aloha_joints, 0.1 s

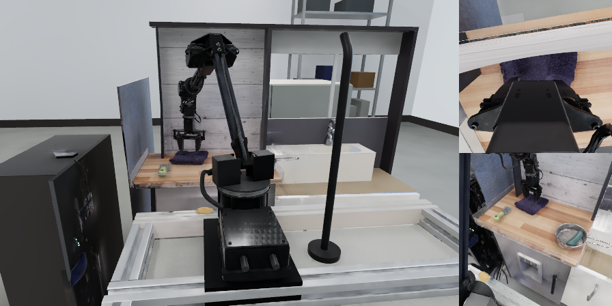R joints 16 37 -14 3 62 21, 408 114 41, 0 2 -100, -14 -99 -2, 41. Camera -476 69 301, 95 -9 -30, -9 -100 1
[0.275, 0.637, -0.238, 0.048, 1.090, 0.368, 0.80]

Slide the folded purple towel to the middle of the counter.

[0.283, 0.651, -0.235, 0.046, 1.071, 0.377, 0.81]
